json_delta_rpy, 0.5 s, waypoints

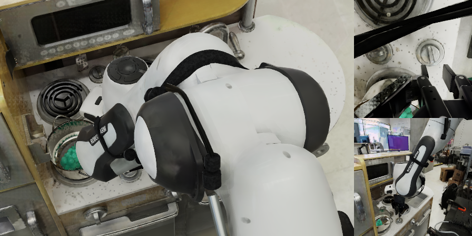R 601 107 135, 3 6 -100, -99 -10 -4, 25. Camera 1 151 1290, 50 -13 -86, -26 -97 0

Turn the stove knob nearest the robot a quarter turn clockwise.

{"arm": {"position": {"x": 0.9, "y": -5.7, "z": -43.0}, "rotation": {"roll": -3.9, "pitch": 2.0, "yaw": 10.9}, "grip": 0.30}}
